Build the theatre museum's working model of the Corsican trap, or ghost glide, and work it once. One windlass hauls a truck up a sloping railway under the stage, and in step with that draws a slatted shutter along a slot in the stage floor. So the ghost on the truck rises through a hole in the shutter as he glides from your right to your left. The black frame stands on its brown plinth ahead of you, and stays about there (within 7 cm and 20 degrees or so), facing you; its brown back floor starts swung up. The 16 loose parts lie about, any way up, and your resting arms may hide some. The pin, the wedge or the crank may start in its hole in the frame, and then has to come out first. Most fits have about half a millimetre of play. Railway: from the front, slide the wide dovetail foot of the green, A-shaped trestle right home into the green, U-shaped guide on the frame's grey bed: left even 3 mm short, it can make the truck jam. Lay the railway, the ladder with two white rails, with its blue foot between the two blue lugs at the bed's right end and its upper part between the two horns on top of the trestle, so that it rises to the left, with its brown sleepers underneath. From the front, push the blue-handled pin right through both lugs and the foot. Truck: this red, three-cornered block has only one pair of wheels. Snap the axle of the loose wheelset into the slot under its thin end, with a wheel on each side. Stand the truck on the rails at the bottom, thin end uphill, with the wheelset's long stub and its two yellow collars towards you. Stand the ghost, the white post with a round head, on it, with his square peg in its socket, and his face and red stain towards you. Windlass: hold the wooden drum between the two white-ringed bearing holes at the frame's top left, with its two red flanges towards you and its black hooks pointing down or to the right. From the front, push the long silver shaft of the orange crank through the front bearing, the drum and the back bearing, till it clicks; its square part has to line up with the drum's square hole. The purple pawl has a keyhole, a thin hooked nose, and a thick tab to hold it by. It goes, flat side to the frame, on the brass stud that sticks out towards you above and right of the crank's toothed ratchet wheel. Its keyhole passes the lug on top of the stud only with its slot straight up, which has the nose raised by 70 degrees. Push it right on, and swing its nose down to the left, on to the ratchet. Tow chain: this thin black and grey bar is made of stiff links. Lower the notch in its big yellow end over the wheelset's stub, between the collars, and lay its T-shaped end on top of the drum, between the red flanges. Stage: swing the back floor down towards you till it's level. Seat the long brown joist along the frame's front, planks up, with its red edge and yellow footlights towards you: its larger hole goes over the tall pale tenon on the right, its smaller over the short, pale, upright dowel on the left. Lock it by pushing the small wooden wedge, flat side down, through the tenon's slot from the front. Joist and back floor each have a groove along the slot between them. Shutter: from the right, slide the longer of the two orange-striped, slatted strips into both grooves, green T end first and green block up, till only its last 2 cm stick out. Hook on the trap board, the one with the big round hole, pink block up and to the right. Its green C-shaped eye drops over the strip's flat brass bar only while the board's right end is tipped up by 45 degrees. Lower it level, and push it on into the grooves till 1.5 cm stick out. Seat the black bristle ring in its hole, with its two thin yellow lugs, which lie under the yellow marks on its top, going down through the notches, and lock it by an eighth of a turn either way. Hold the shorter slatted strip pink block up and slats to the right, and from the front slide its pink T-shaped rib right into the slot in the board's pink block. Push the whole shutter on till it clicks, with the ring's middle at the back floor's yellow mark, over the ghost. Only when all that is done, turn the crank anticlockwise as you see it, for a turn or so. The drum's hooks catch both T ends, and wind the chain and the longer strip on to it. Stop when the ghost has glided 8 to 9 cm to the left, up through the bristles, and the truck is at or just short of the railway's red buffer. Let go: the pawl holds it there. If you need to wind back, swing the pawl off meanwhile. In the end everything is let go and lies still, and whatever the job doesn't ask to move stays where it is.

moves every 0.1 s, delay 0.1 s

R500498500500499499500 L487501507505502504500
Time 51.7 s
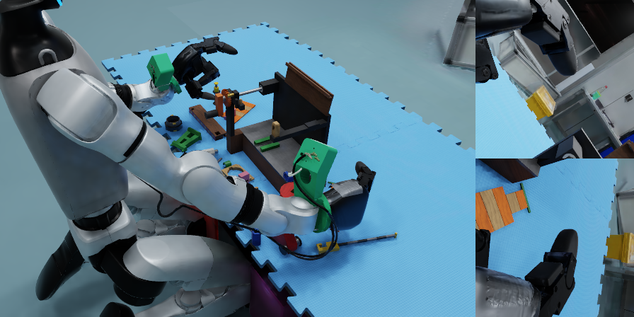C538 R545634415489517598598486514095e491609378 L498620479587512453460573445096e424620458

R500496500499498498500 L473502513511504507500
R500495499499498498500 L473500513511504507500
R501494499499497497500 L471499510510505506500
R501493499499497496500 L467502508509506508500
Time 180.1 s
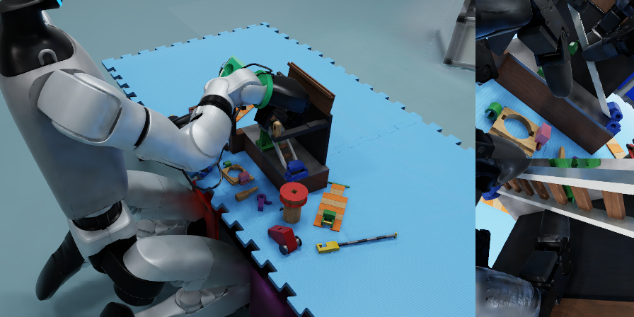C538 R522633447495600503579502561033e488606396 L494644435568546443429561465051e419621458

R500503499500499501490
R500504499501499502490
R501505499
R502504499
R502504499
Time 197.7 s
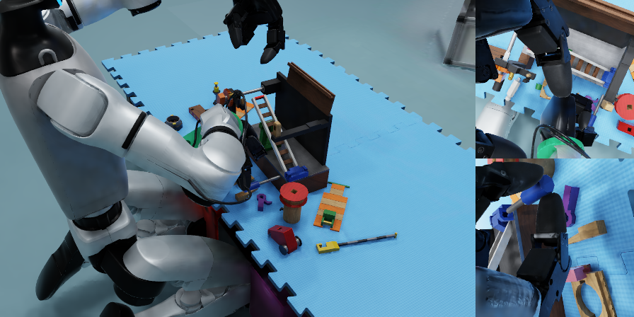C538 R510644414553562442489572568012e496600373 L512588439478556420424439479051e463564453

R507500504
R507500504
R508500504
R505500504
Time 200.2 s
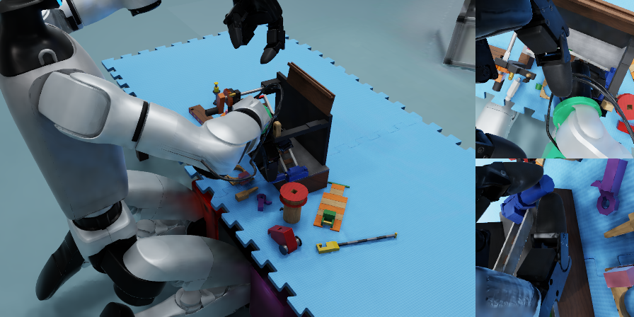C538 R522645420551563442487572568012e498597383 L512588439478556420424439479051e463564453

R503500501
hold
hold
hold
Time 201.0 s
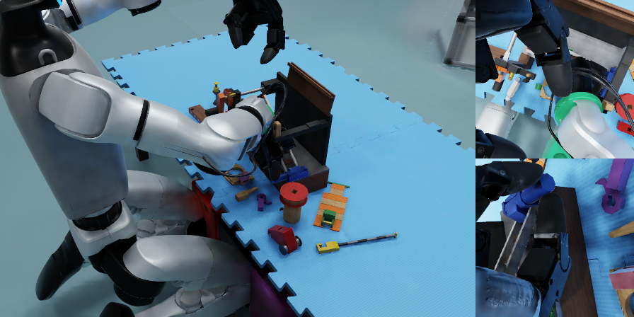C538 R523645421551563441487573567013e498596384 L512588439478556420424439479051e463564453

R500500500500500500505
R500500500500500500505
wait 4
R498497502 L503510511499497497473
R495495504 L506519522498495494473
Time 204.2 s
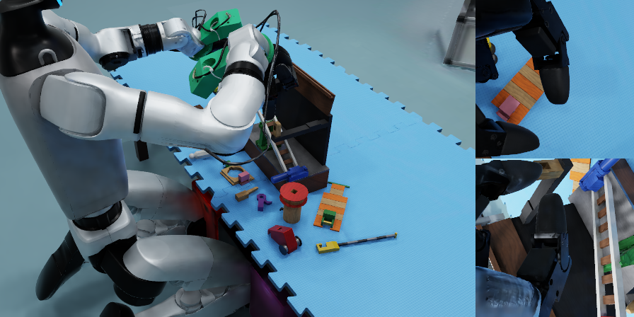C538 R521613426535575444507557582014e501586382 L507633496563561452452482414030e440601473

R518495493505509499500 L484508524506485496500
R517496493505508499500 L485508521505486496500
R519500490505509499500 L483507521506486496500
R522504486505511499500 L480508523506485497500
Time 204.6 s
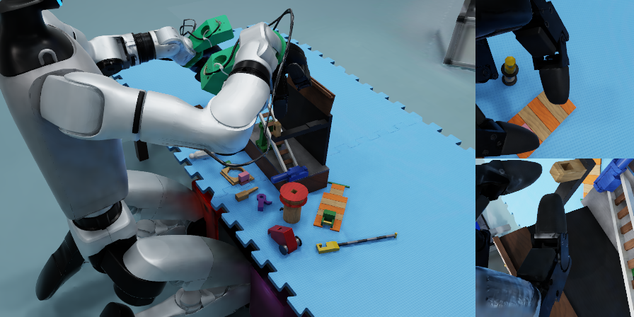C538 R525612424531578445513553583014e501586380 L501637504571562468467489406030e436605472

R521504486504511499500 L482507519505487498500
R523507482503512499500 L481505518506487498500
R526510477503513499500 L478507518506486499500
R521509480502511499500 L484504513504490498500
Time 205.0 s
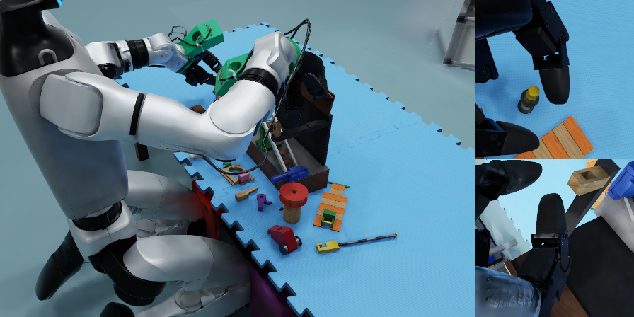C538 R532615418523580444524551583014e501586377 L493641511575564485484495401030e432608471

R521509479502511498500 L486502511504491498500
R522512476502512497500 L485503511504491499500
R519510478501510497500 L487503508503493499500
R518510477501510497500 L495500504502497499500
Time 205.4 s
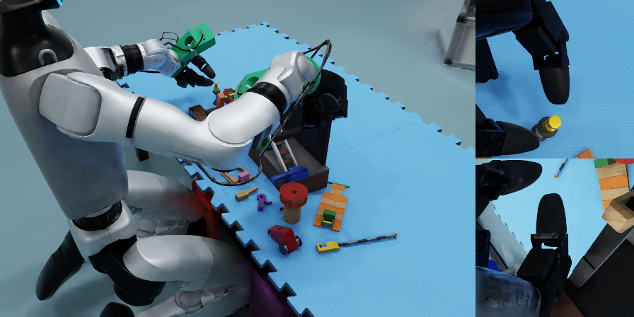C538 R537619411518580443534550580014e501588374 L488643515576565494494498400030e430610470

R519512473500510497500 L499498500
R521514468500512497500
R515509478500509497500 L500498499
R512507481500507497500
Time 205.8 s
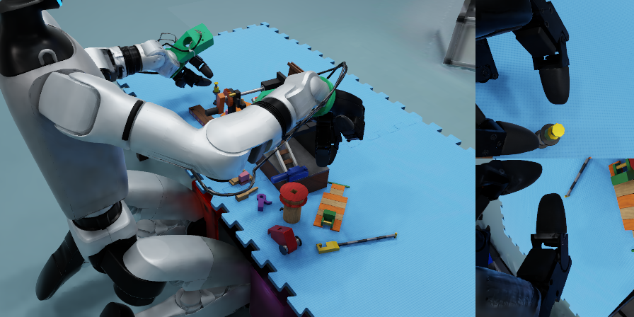C538 R543624402513580441544549575014e500589370 L488643516576565496495499400030e429610470

R511507482499507497500
R511507480499507497500
R510506482499506498500
R508504486499504498500
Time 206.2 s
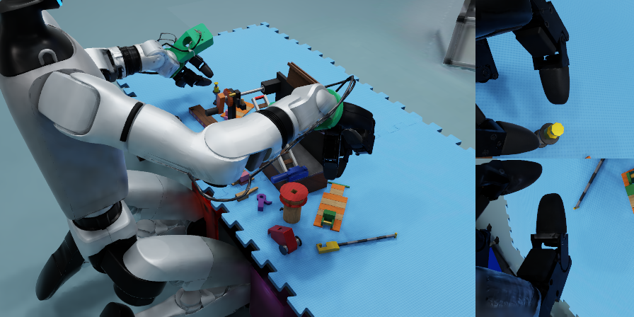C538 R545626397510579440550548572014e500590369 L488643515577564496495500400030e429611470

R506504488499504498500
R505504488499503498500
R505503488499503498500
R506502489499503498500
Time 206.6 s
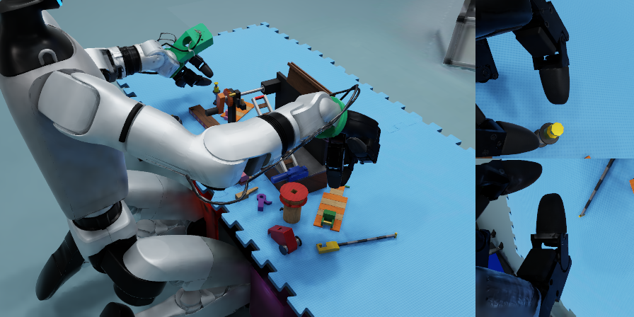C538 R546627395509579439552548571014e499590368 L488643515577564496495500400030e429611470

R505503489499504498500
R505503489498503499500
R504501492499502499500
R503500494
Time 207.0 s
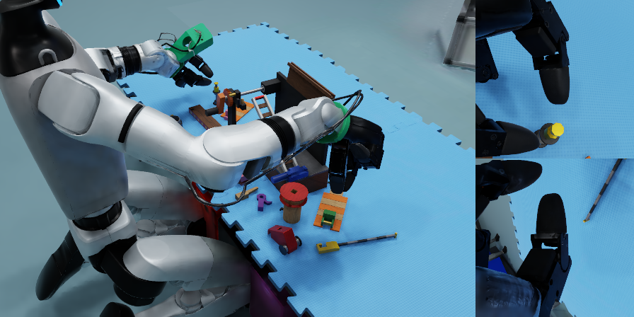C538 R547628392508579439555548569014e499590368 L488643515577564496495500400030e429611470

R502499497
R502499497
R502499497
R502499497
R501499497
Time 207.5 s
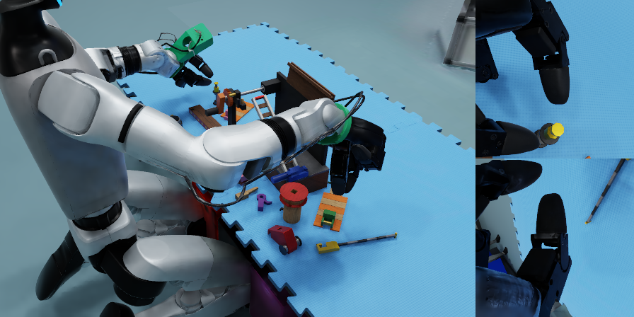C538 R548628392508579439555548569014e499590367 L488643515577564496495500400030e429611470

R501500498
hold
hold
hold
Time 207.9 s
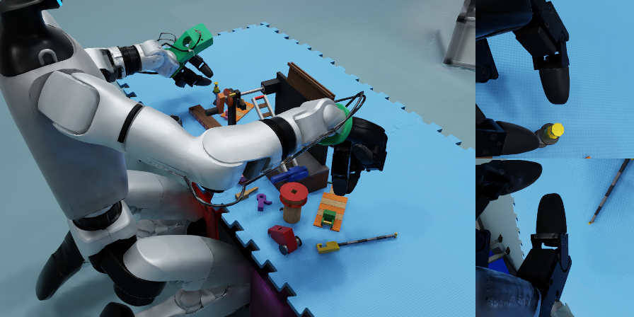C538 R548628391509578438555548568014e499590367 L488643515577564496495500400030e430610470

L504504501
L507506501
L508508501500499500500
L506506499
L507505499
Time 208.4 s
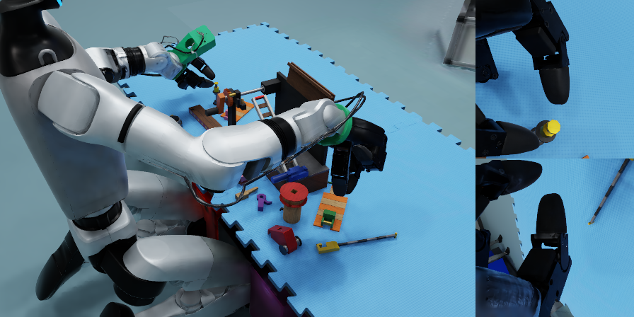C538 R548628391509578438555548568014e499590367 L489645516577564496497498400030e432610470

L507504500
L508504499
L506504499502501500488
L506503499501502500488
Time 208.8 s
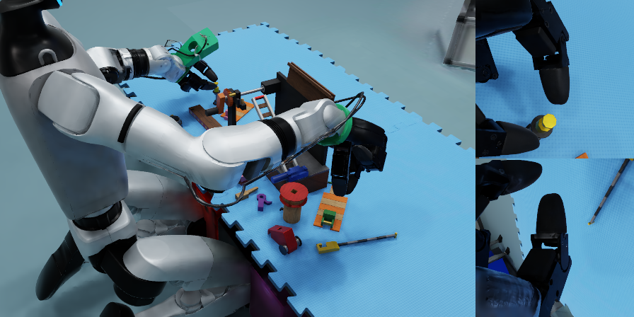C538 R548628391509578438555548568014e499590367 L491647516577564497497499400027e434609469

L505501499501502500491
L505501498
L505501497501502500482
L504500498501502500482
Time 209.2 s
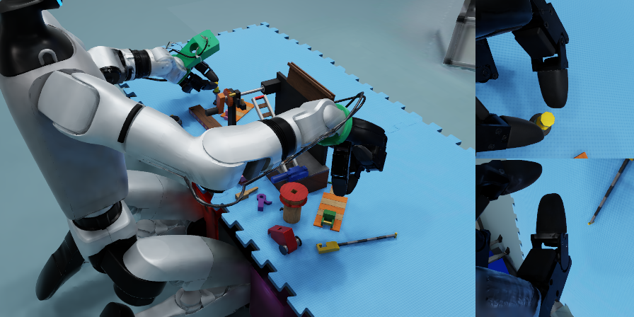C538 R548628391509578438555548568014e499590367 L491647516577564497497499400013e435609469

L504499498501501500489
L504499498501501500495
L504499498501501500495
L502499499501501501495
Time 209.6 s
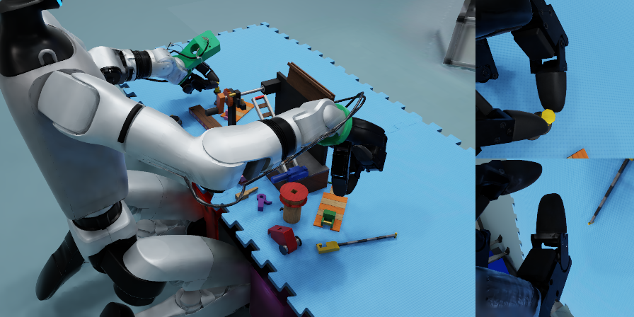C538 R548628391509578438555548568014e499590367 L492647516577564497497499400009e436609469

L502499499
hold
hold
hold
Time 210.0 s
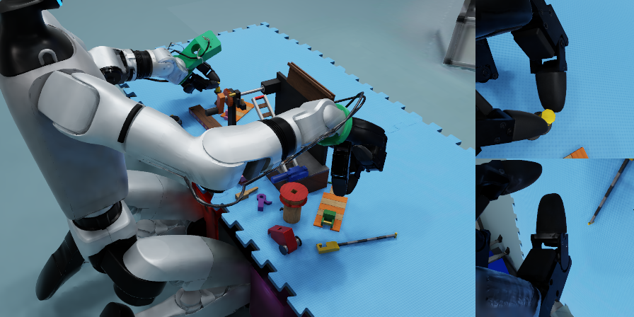C538 R548628391509578438555548568014e499590367 L492647515577564497496500400009e436609469

hold
R495500508505498503510 L500492500
R490500516510495507510 L500484500
R485498524515491510509 L505477498504503498495
R483496528518489511507 L508477496506506497495
R482494529520489511506 L513478493511510496495
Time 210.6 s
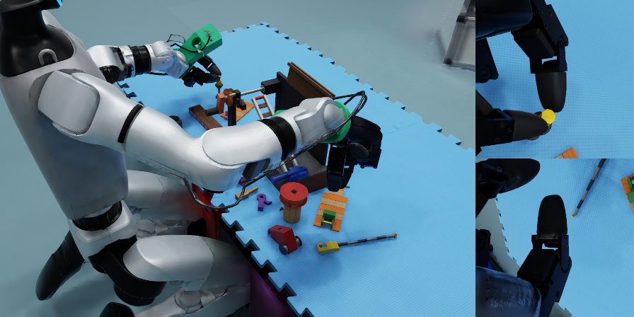C538 R545628396506585447548544576018e499591367 L494642515577563497494503400009e434609470

R481491529520489510506 L516477491514513496495
R480488529520488510505 L518477487516515495495
R480486528521488509505 L518476486517516495495
R481485525520488508505 L518476483517516495495
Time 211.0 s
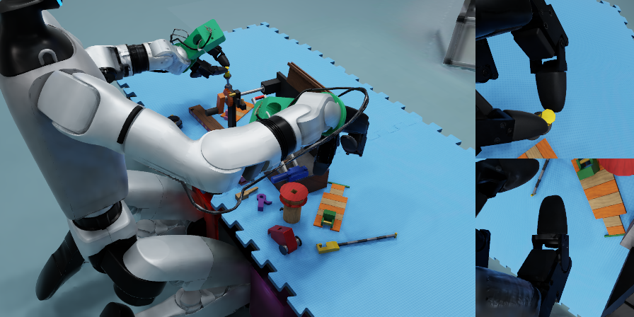C538 R539626406501596470531528591019e499591366 L500633511580560495477522405009e433609470

R482484524520489507505 L517476482516516495495
R484483521518490506505 L516477479516516495495
R485483519517491505505 L514478478516516495495
R485484517515491504505 L513478476515517495495
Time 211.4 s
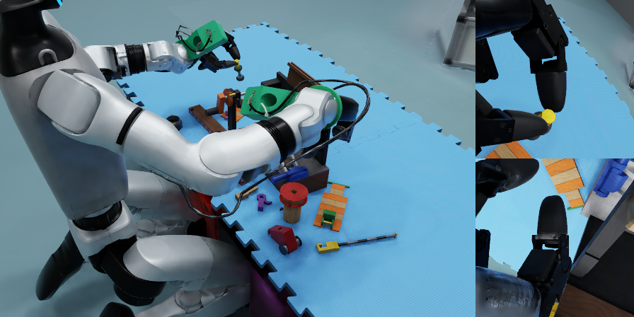C538 R535622412497599490520511597020e498592366 L506625504582557491462541417009e431609471

R486484515515491504500 L512478474515517495495
R486484514515491504500 L511480472515517496495
R486483514515492504500 L510481471515517496495
R486484513515493504500 L508482470514517496495
